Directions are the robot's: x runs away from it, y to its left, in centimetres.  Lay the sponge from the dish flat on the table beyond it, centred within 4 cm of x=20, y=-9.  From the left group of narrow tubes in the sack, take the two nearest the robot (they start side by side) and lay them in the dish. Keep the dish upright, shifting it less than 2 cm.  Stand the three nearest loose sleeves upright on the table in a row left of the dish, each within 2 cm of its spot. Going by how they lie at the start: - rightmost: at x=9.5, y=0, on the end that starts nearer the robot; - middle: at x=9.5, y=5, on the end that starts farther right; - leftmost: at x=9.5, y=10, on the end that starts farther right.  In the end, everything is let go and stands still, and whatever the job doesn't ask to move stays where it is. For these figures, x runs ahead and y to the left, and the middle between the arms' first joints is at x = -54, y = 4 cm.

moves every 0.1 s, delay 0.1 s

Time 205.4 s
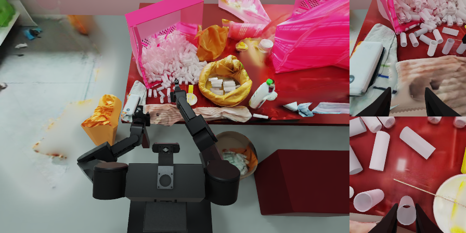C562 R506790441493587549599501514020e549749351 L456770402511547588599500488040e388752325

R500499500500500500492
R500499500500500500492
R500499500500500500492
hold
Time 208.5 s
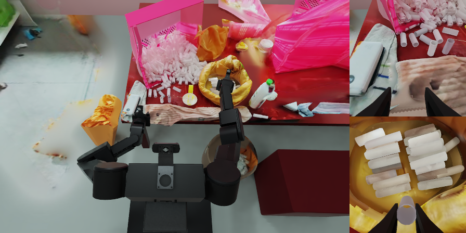C562 R585776449516587547596499471020e582736349 L456770402511547588599500488040e388752325

R499503499
R500502499
R500502499
hold
R500502499
R499510500
R498519500
R497523499
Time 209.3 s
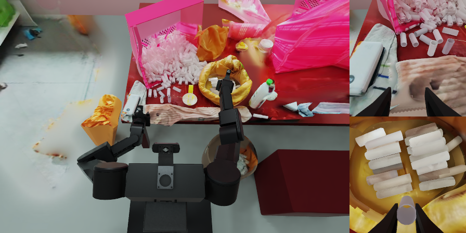C562 R585778450516586548595499470020e581737349 L456770402511547588599500488040e388752325

R497524498
R499522496
R500519495
R503514493
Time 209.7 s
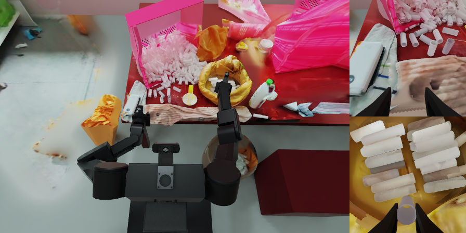C562 R584784451515586548595500470020e579738350 L456770402511547588599500488040e388752325

R505511490
R505507489
R502503491
R503497494
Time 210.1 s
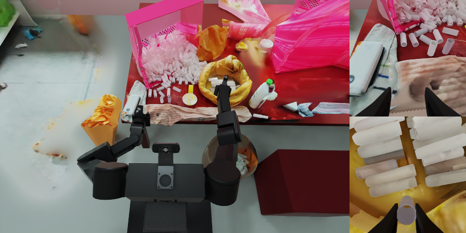C562 R583789448514588546596500471020e579740348 L456770402511547588599500488040e388752325

R504495493
R504498491
R504500491
R504500491
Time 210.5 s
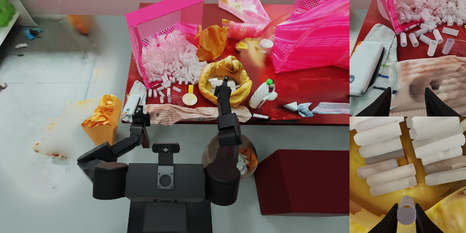C562 R583788446514587547596500471020e581742346 L456770402511547588599500488040e388752325

R504500491
R504500493
R504500496
R504500497
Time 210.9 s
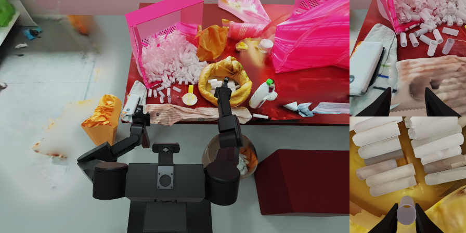C562 R583788444514587547596500471020e582744344 L456770402511547588599500488040e388752325

R504500497
R503500497
R504500497
R504500498
